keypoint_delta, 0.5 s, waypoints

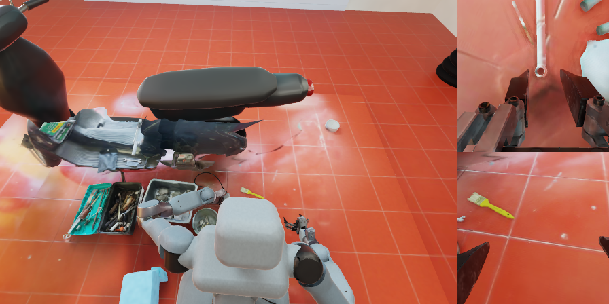R 402 1279 355, -16 58 80, 98 0 19, 101. L 0 1428 482, 41 90 14, 33 -1 -94, 29. Camera 1512, 0 84 54, 100 -1 0

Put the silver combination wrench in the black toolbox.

L528573511503500496500500504
